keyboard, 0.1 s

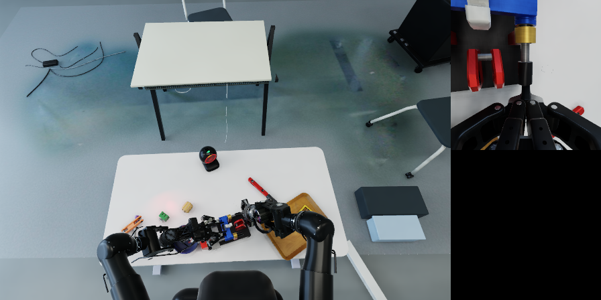R 63 1212 334, -27 93 27, -27 -34 90, 0. L -36 1186 257, 82 51 27, 30 3 -95, 39. Camera 1292, -2 87 49, 100 2 0

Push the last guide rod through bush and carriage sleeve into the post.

R> a2 s1 L> x5
